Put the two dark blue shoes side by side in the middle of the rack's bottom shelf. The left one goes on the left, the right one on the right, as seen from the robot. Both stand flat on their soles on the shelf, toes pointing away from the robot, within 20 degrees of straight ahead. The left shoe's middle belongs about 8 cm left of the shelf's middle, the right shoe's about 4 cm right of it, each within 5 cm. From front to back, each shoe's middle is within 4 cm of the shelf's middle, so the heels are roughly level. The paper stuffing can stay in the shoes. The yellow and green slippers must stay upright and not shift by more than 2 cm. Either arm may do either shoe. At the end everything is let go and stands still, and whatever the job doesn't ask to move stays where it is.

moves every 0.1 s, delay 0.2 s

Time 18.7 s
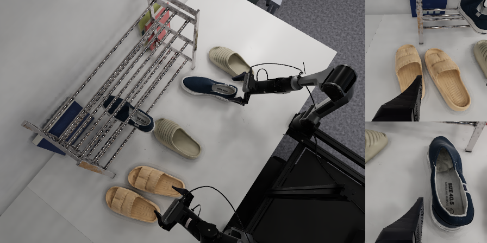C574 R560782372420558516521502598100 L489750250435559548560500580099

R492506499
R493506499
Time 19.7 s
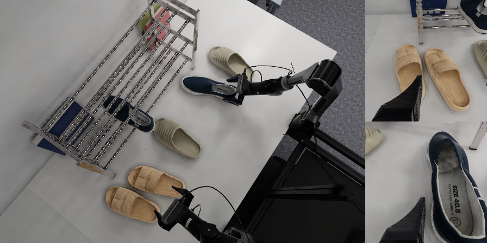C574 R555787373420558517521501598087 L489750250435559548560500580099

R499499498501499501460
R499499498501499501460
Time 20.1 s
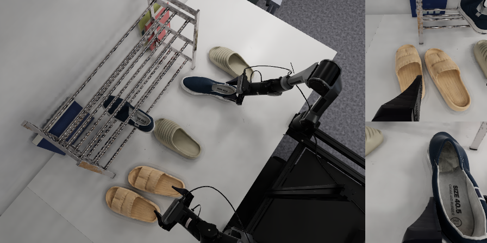C574 R555787373420557516521501598067 L489750250435559548560500580099

hold
hold
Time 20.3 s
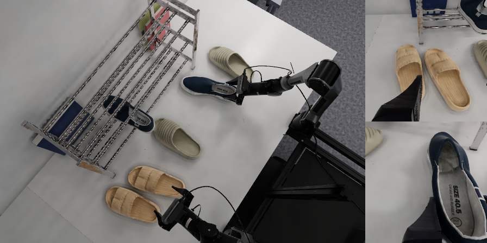C574 R555787373420557517521501598067 L489750250435559548560500580099

hold
R500487499
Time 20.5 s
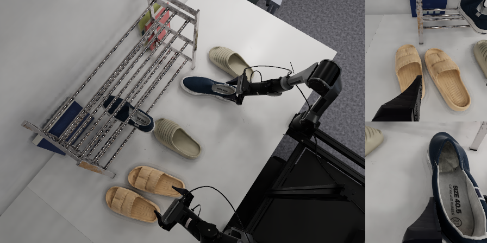C574 R555787373420557517521501598067 L489750250435559548560500580099

R500474500
R497457499
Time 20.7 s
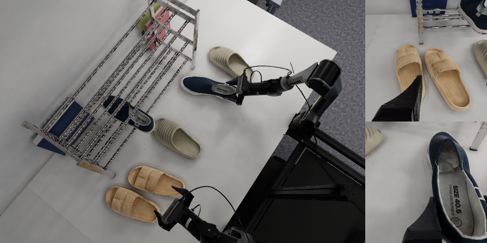C574 R555787372420557517521501598067 L489750250435559548560500580099

R493441499500502502490
R484436495500503503490
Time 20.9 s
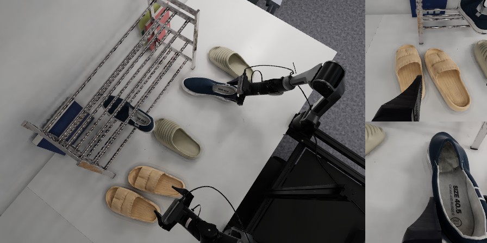C574 R556785371422560516520500598067 L489750250435559548560500580099

R478438491499505503490
R483457494499504503490
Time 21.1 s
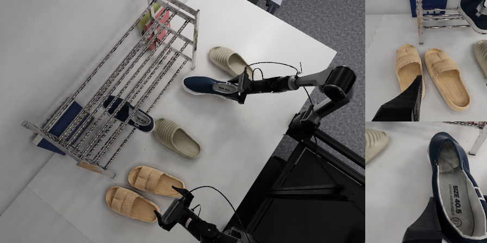C574 R555778370422561516520500598067 L489750250435559548560500580099

R491473500499504503490
R497483504500503503490
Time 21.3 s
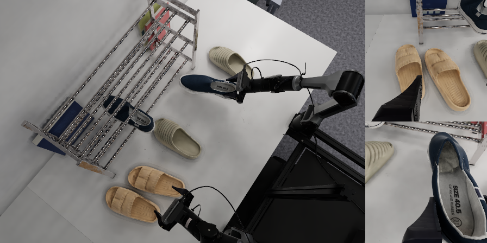C574 R552770368422561516520500598067 L489750250435559548560500580099

R498486506500503503490
R497485506501503504490
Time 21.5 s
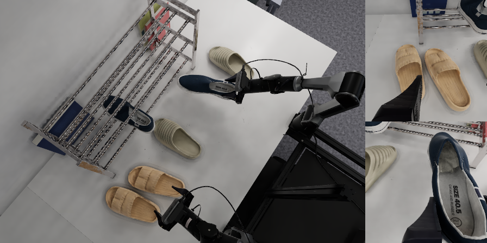C574 R551768367423562516521500598067 L489750250435559548560500580099

R496483506501503505490
R497486505501502504490
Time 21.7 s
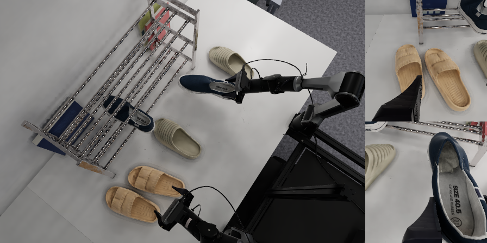C574 R551768367423562516521500598067 L489750250435559548560500580099

R498491504
R499496502
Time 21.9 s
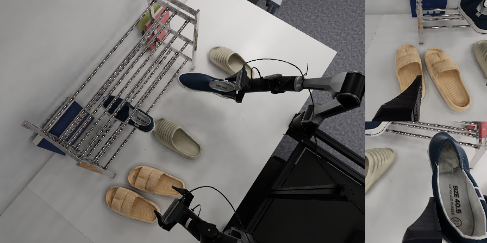C574 R551766368422560518523501597067 L489750250435559548560500580099

hold
hold
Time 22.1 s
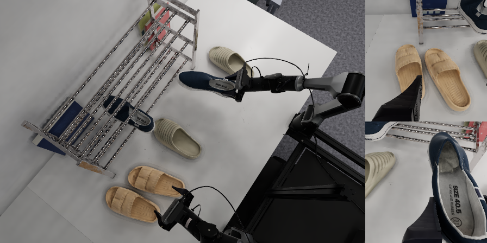C574 R550765368421559518523501597067 L489750250435559548560500580099

hold
R489498491499502498490
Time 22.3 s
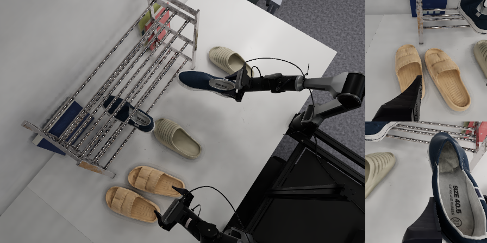C574 R550764368421559518523501597067 L489750250435559548560500580099

R478496482498503496490
R479497482497503496490
R476500480497505497490
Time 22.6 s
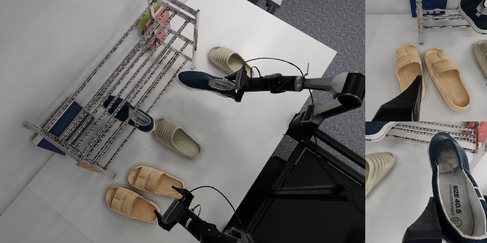C574 R548763367422560519524500597067 L489750250435559548560500580099

R473503478498507496490
R471504477499508496490
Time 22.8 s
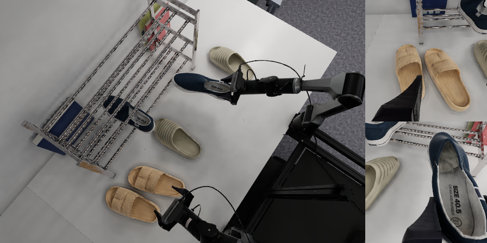C574 R544761363423560520525501597067 L489750250435559548560500580099

R469504475500509499490
R468503476502510501490
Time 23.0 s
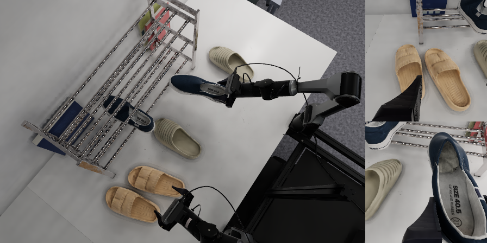C574 R539761359425562521529502596067 L489750250435559548560500580099

R469503478503511501490
R468503480503511501490
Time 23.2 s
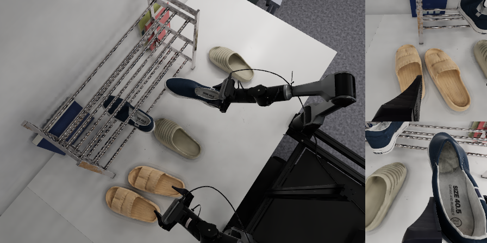C574 R533761354425562523532503595067 L489750250435559548560500580099

R469504483504512501490
R470504484504512502490
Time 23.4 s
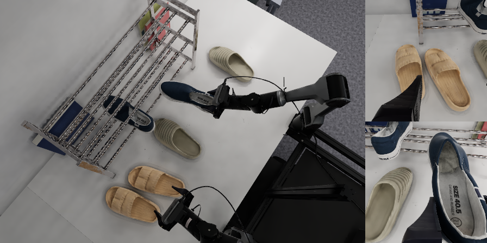C574 R527761349425561526536504593067 L489750250435559548560500580099

R468505486504512501490
R466505488503511501490
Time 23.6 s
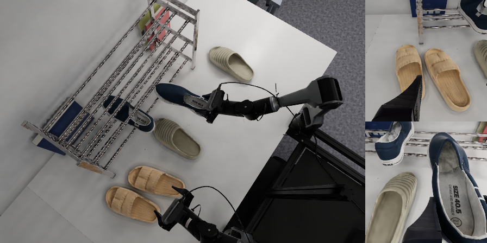C574 R521761344425559531540503592067 L489750250435559548560500580099

R467505490504510500490
R466505497504509499490
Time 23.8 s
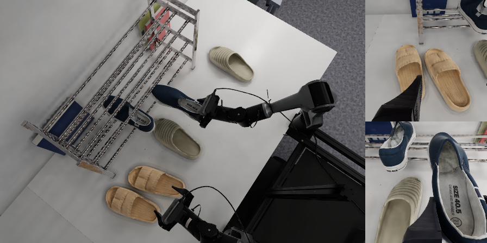C574 R515761341426558534545505589067 L489750250435559548560500580099

R464505504505507497490
R465505508505506497490
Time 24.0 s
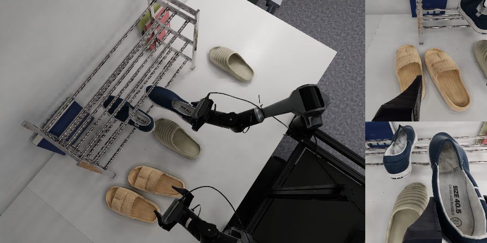C574 R509761338427557538549506587067 L489750250435559548560500580099

R467506516505504497490
R467506522504503497490
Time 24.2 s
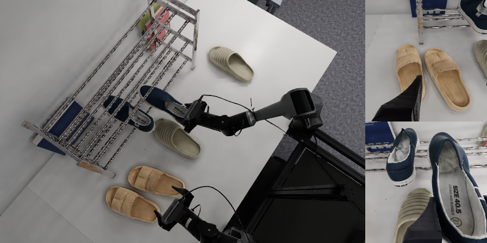C574 R501762337428556540552506585067 L489750250435559548560500580099

R468506527504503496490
R469506531504503496490
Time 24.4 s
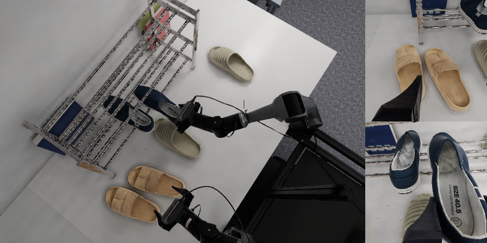C574 R495762337428556541552506585067 L489750250435559548560500580099

R471506530504502496490
R475506527504501497490
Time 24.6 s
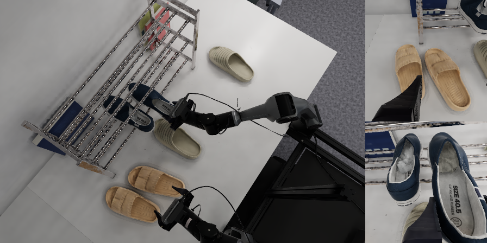C574 R489762341429556542553505584067 L489750250435559548560500580099

R480506523504500497490
R484505519504500497490
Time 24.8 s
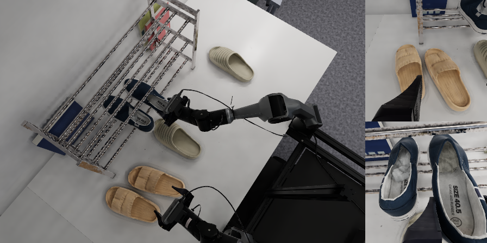C574 R483763345430557543555505584067 L489750250435559548560500580099

R487505515503500497490
R491504512503500498490
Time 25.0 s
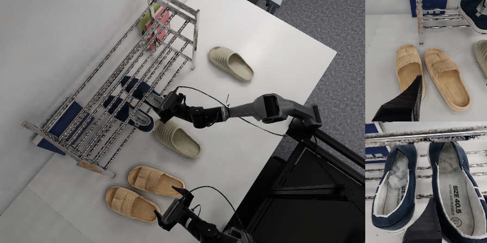C574 R479764348430557543555504584067 L489750250435559548560500580099

R494506510503500498490
R496508509503500498490
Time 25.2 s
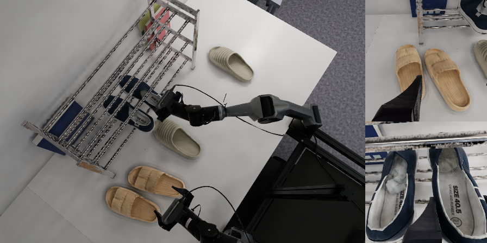C574 R477764350430557543555504584067 L489750250435559548560500580099

R497509508503500498490
R498508507503500498490
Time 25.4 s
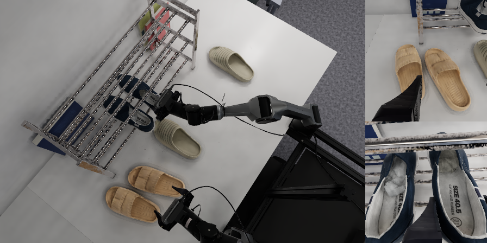C574 R476765350430557543555504584067 L489750250435559548560500580099

R499508507503500498490
R500508506
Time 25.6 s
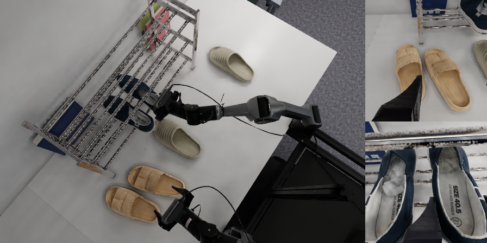C574 R475766351430557543555503584067 L489750250435559548560500580099

R500508506
R500506505502500499533
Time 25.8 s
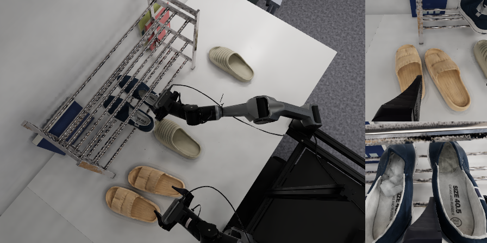C574 R475768351431557543555503584067 L489750250435559548560500580099

R500504505502500499533
R501504505502500499527
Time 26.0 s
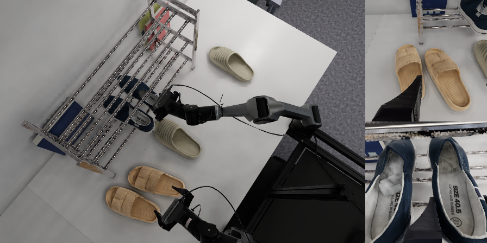C574 R475768351431557543555503584070 L489750250435559548560500580099

R503509506502501498507
R504512506502501497500
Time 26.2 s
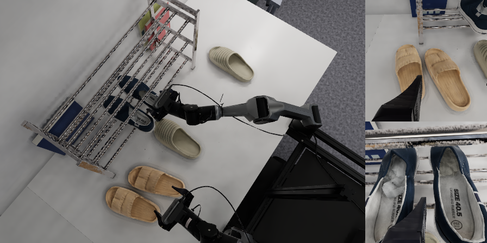C574 R474766351429556543554503584095 L489750250435559548560500580099

R504515506502502496500
R504514505501501496500
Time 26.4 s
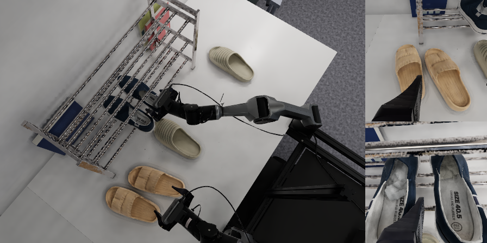C574 R474765351428555543553504584098 L489750250435559548560500580099

R503512503501501496500
R503511502501501497500
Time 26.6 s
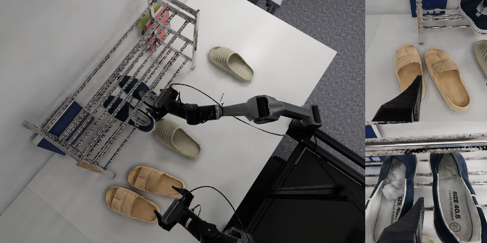C574 R474766352429555544554503584098 L489750250435559548560500580099

R502509501
R501506500
